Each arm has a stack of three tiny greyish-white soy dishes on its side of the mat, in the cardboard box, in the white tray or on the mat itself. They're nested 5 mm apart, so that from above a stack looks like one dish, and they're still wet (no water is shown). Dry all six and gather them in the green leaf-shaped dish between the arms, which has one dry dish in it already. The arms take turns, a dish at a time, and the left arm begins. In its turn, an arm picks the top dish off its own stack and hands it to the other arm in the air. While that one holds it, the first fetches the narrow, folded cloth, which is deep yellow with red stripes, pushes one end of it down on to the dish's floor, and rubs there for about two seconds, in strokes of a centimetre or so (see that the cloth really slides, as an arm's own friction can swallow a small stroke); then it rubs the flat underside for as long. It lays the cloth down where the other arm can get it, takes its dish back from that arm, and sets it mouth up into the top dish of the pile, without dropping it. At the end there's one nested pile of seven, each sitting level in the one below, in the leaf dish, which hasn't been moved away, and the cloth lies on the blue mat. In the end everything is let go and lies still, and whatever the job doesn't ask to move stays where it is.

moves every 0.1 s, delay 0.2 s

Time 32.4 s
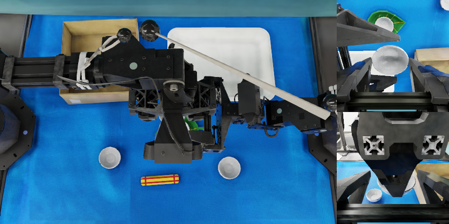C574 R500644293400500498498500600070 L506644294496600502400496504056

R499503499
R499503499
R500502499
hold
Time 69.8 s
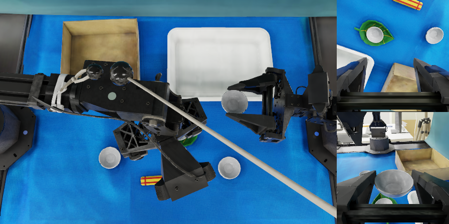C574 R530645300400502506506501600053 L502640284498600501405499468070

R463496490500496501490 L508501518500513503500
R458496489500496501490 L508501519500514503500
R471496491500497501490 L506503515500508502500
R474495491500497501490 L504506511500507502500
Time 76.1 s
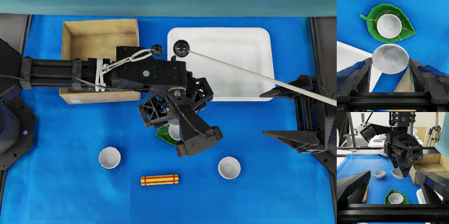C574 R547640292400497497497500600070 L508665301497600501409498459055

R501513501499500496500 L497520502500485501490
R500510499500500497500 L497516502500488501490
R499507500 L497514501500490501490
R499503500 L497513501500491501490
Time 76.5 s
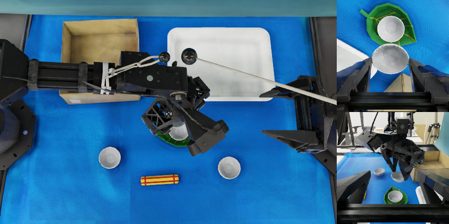C574 R548641292400499498498501600070 L508671302497600500418497442055

R500502499 L497513501500491501490
L497512501500492501490
L497511501500493501490
L497511501500494501490
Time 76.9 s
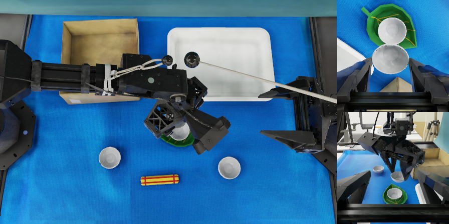C574 R547643292400500499499501600070 L507674302497600499425497434055

L497509501500496501490
L497505501
L497504501
L496504501
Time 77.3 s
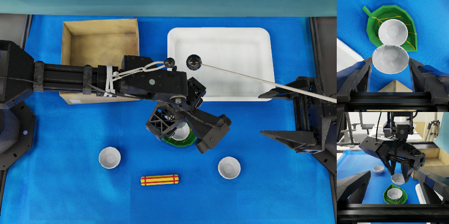C574 R547643292400500499499501600070 L507676303497600499429497430055

L496505501
L497503500
L498502501
L498501500
L499501500
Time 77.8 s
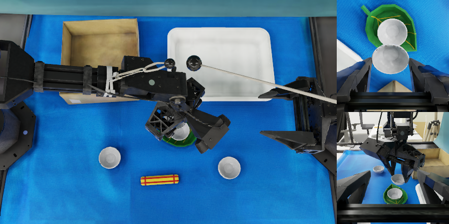C574 R547643292400500499499501600070 L507677303496600499429497429055

L500501501
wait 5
L503505496
L506511492
L508515489501502500490
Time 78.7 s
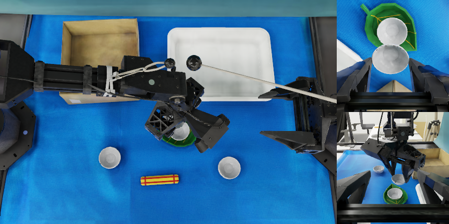C574 R547643292400500499499501600070 L506677303496600499430496429055

L509514489
L509511489500503499490
L508509490
L507506492
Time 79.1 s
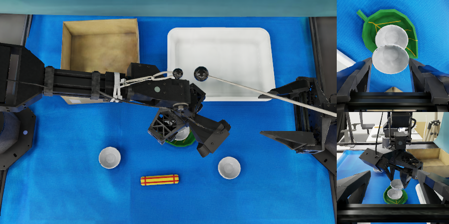C574 R547643292400500499499501600070 L508683301494600499430496429055

L506503493
L505502494
L505503494500502498490
L504505494
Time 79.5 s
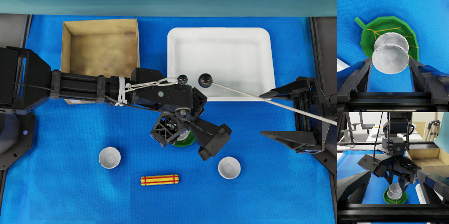C574 R547643292400500499499501600070 L509686301494600499429495430055

L503506494
L501504495
L500502495
L500500496
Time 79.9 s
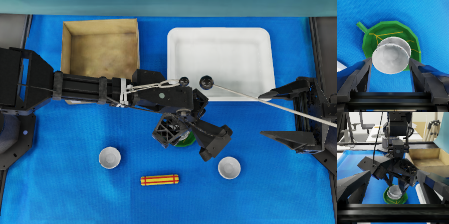C574 R547643292400500499499501600070 L510688300496600499429497430055

L500500495
L499500495
L499500495
L500500496
L500499498
hold
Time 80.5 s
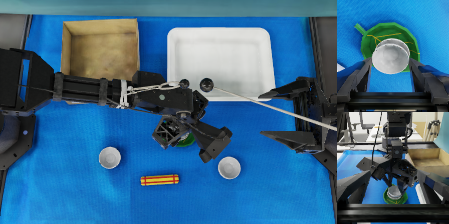C574 R547643292400500499499501600070 L510688299496600499428497430055

hold
L500502500
L500504500
L499506500
L499507500
L499506500
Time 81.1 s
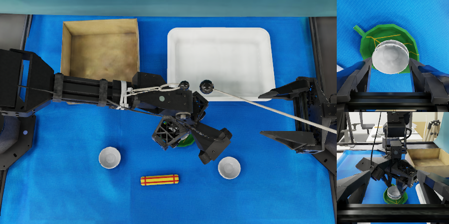C574 R547643292400500499499501600070 L510688299496600499428497430055

L499504500
L499502500
L499502500
hold
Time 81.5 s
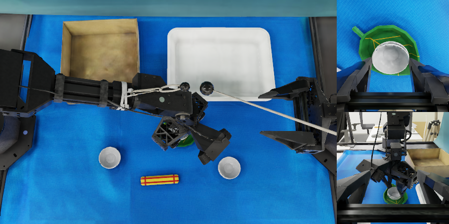C574 R547643292400500499499501600070 L510690299497600499428497430055

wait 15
L500501500
L500502500
hold
hold
hold
hold
L500501500500501500514
L500501500500501500514
L500501500500500501512
hold
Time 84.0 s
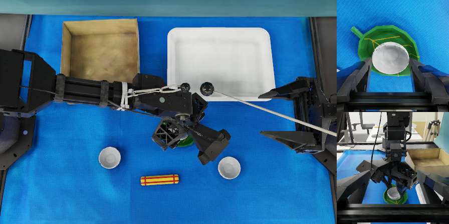C574 R547643292400500499499501600070 L510690299496600499428497431061

hold
L502498500
L503497500
R500503498500499497500 L502494500
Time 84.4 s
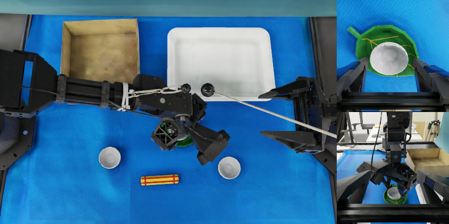C574 R547643292400500499499501600070 L509691299495600499428496431068

R498503496500498495500 L502490500
R497506492501496490500 L499483500500498496500
R494505489502495487500 L497475499500497492500
R493506485503494484500 L492470499500494486500
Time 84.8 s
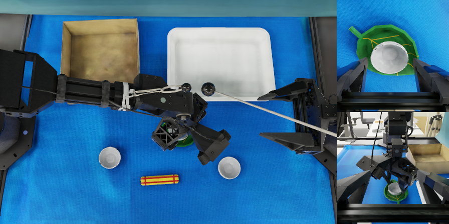C574 R547645292400506497497500600070 L509690299495600499428496431068

R492507483503493482500 L488470499499492482500
R492506483503493481500 L484473500499491479500
R492509484504493481500 L482475500498491479500
R492509483505492481500 L481477499497491479500
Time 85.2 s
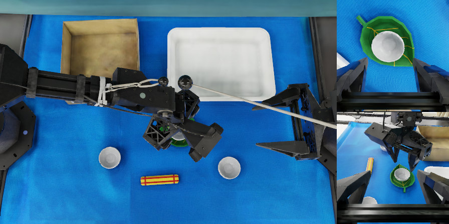C574 R545650287404527491490498599070 L506682299510599499433506426068

R492509483505492481500 L481478499497490479500
R492508483505492481500 L481479499496490479500
R492508483504492481500 L481479498496491479500
R493508483504492481500 L481480498495492479500
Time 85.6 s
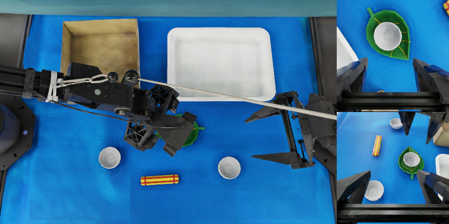C574 R543655281415551486480495598070 L499674299535594499446519418068

R493507483505492482500 L481481498495492479500
R492507484506492482500 L481482498494493479500
R492507485507492483500 L481482498494493479500
R494509488508492483500 L480483498493493480500
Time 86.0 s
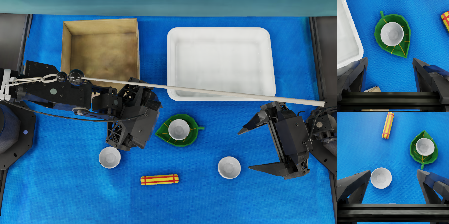C574 R541660275432571482470495595070 L492667299558582499461526412068

R496511490508491483500 L480483498492494480500
R497512494508491483500 L480484497492495480500
R497513496508492483500 L480486498492495481500
R497513496507491483500 L480486497491495481500
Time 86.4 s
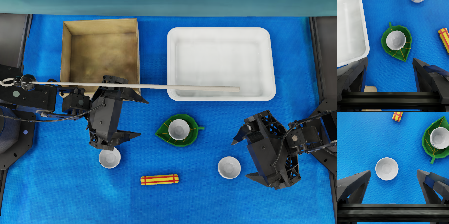C574 R540666272450585484460494591070 L486661299574567499474527407068

R498514496507491483500 L480485498490495481500
R498513496506491483500 L480486498490496481500
R498512496506491483500 L480486498490497481500
R498511496505491484500 L480488498491498482500
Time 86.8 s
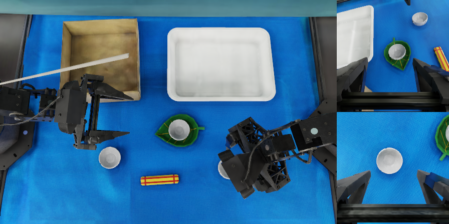C574 R540675271477597490448497585070 L478653299590543498488521403068

R498508496504493487500 L482490497492499484500
R498504496502495491500 L486495497494500488500
R498499497501496495500 L489497497495500491500
R497496498501497498500 L490499498495500493500
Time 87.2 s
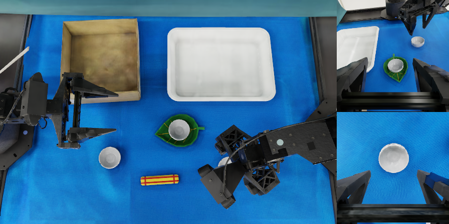C574 R540681270496600495441502580070 L472648298597523498494513401068

R497495497500498499500 L491500498496501494500
R497495497500498499500 L492502499496500495500
R497494498 L494503499497500496500
R497492497 L494503499497500496500
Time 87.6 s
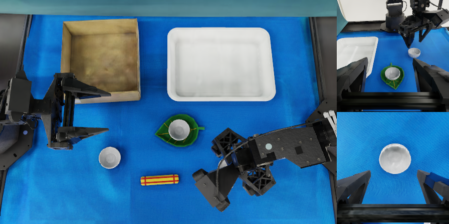C574 R540683270504600497438505578070 L468644298600509496496508400068

R498492497 L493503498497501496500
R497492498 L495505499498501498500
R497492498 L497507499
R498492498 L498509500
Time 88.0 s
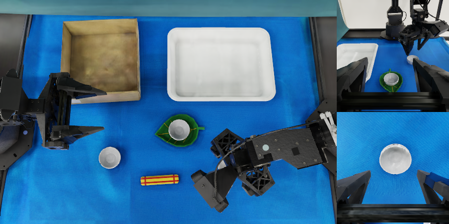C574 R540684270506600497438506578070 L467643298600501496496505400068

R499493498 L499510500
R499496499 L499509500
R499498500 L499510500499500503500
L499507500
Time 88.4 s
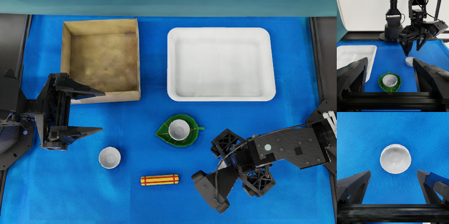C574 R540682269504600497437505578070 L466642297600500496496504400068

L500505500
L500503500
hold
hold
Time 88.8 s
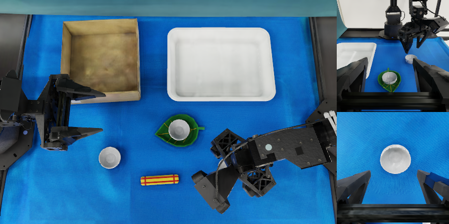C574 R539682269504600497437505578070 L466644297600502496496504400068

hold
hold
R500503501
R500507501
R501516501
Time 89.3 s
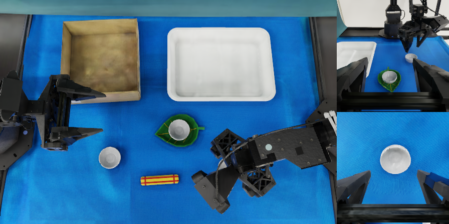C574 R539682269504600496437505578070 L466645297600502496496504400068

R503524502
R506530502
R507530503501500497500
R508526503501500497500
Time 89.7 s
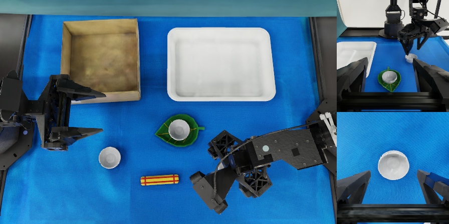C574 R538685269501600496437504577070 L466645297600502496496504400068

R507522503501500497500
R508520503501500497500
R508518503501500497500
R508517503501501497500
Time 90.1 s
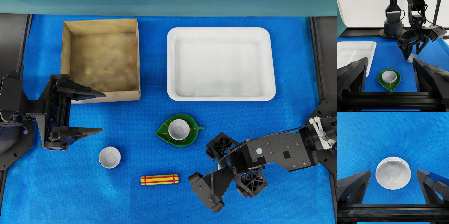C574 R537691269501600496437504577070 L466645297600502496496504400068

R508516503501501497500
R509516503501500497500
R509516504501500497500
R508513503501500497500
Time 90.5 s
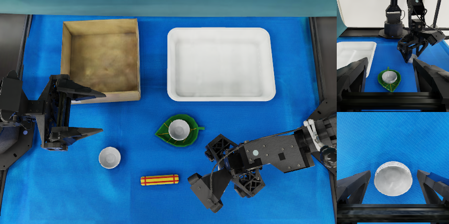C574 R537695269501600496437504578070 L466645297600502496496504400068

R508510503501500497500
R508508503501500497500
R508508503501501497500
R509508503501500497500
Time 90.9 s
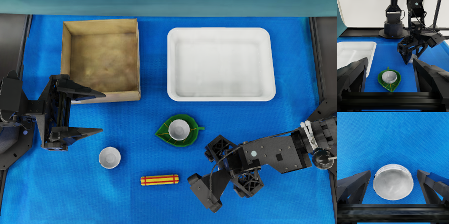C574 R537697269501600496437504578070 L466645297600502496496504400068

R508507503501500497500
R506505502
R504503502
R503502502
R502501501
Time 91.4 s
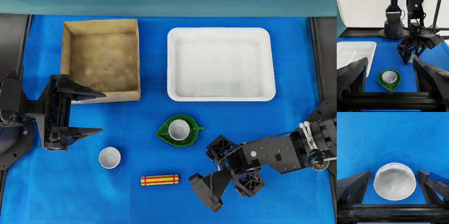C574 R539698269503600497437504578070 L466645297600502496496504400068

hold
hold
R501494501
R500487501
R498481501
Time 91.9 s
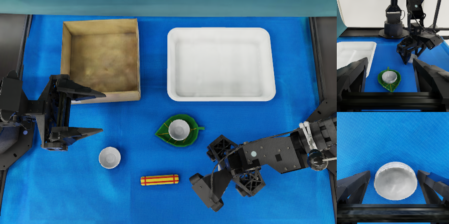C574 R539699269504600497437505577070 L466645297600502496496504400068

R495476501
R493481500
R491486499499501503500
R491491499499501503500
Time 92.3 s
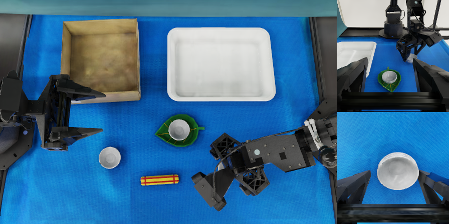C574 R542695270507600498437506578070 L466645297600502496496504400068

R491492499499501503500
R492492498499500503500
R492492498499500503500
R494494499
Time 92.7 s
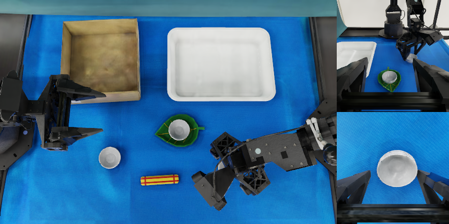C574 R541694270506600498437506578070 L466645297600502496496504400068

R496496499
R497498500
hold
hold
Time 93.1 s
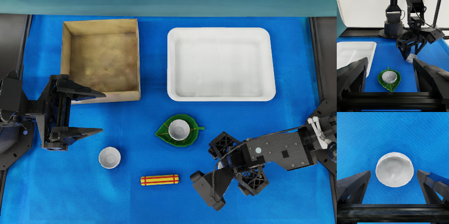C574 R540692270504600497438505578070 L466645297600502496496504400068

hold
hold
R500500500500500500460
R499500499500500500460
R500500500500500500460
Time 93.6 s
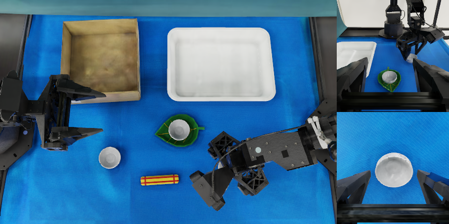C574 R539692270504600497438505578063 L466645297600502496496504400068

R500500500500500500460
R501501500500500500460
R500500500500500500460
R501497500 L502499500
